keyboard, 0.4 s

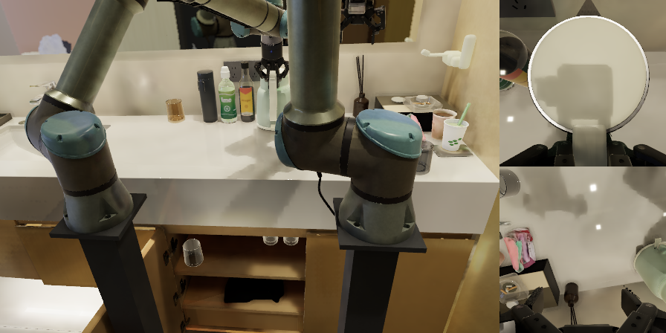R 313 223 1115, 12 92 36, -95 0 31, 87. L 68 402 1312, 3 98 21, 99 0 -11, 28. Camera 592, -3 50 87, 100 6 0

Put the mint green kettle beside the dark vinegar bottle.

R> x1 L> a1 z17
